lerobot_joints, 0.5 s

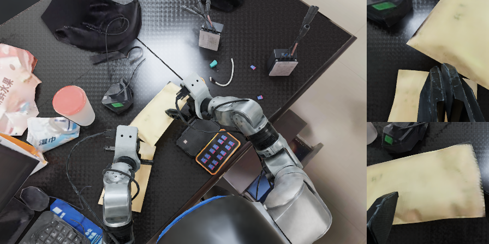R joints -23 -27 -2 -11 45 61 2, 355 -140 67, 72 37 -59, 29 -93 -24, 81. L joints -29 13 -20 -20 -7 73 -15, 329 10 46, 60 -47 -64, -62 -78 -1, 0. Camera 85 13 722, 30 -19 -93, -54 -84 0
{"right_j1.pos": -23.0, "right_j2.pos": -27.5, "right_j3.pos": -2.1, "right_j4.pos": -10.6, "right_j5.pos": 44.6, "right_j6.pos": 61.1, "right_j7.pos": 2.4, "right_grip.pos": 99, "left_j1.pos": -29.2, "left_j2.pos": 12.8, "left_j3.pos": -19.7, "left_j4.pos": -20.0, "left_j5.pos": -7.4, "left_j6.pos": 73.4, "left_j7.pos": -14.8, "left_grip.pos": 0}

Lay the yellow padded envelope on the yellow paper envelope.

{"right_j1.pos": -21.9, "right_j2.pos": -24.5, "right_j3.pos": 1.7, "right_j4.pos": -14.7, "right_j5.pos": 46.1, "right_j6.pos": 62.7, "right_j7.pos": 1.8, "right_grip.pos": 100, "left_j1.pos": -25.4, "left_j2.pos": 15.4, "left_j3.pos": -17.9, "left_j4.pos": -30.4, "left_j5.pos": -9.1, "left_j6.pos": 79.4, "left_j7.pos": -15.9, "left_grip.pos": 0}
